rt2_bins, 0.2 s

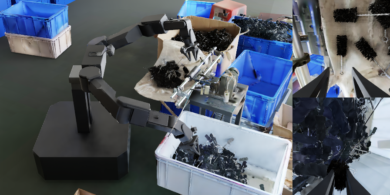R 689 -539 -139, 57 -21 -79, 69 -40 60, 19. L 716 47 105, 28 -23 -93, -80 49 -36, 39. Base. Camera 423 -1825 1095, 0 83 -56, 100 0 0

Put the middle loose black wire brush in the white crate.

0 130 126 123 128 128 128 255 131 128 119 133 127 128 156 128 128 128
